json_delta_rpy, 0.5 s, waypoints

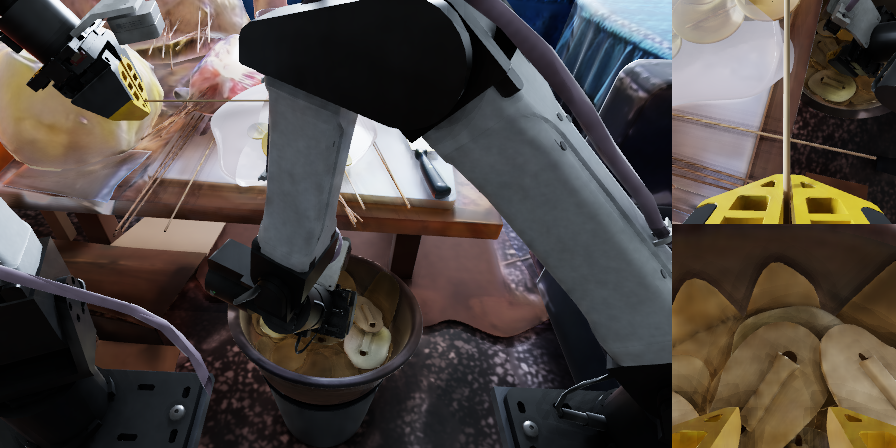R 236 30 279, 59 -22 -77, -26 -96 7, 37. L 286 249 564, 11 -56 -82, -98 -19 0, 1. Camera -138 19 798, 73 1 -69, 3 -100 3

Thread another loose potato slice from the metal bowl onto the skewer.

{"right": {"position": {"x": -2.5, "y": 21.6, "z": 14.5}, "rotation": {"roll": 6.1, "pitch": -3.3, "yaw": -11.4}, "grip": 0.40}, "left": {"rotation": {"roll": 0.0, "pitch": 0.1, "yaw": 0.0}, "grip": 0.00}}
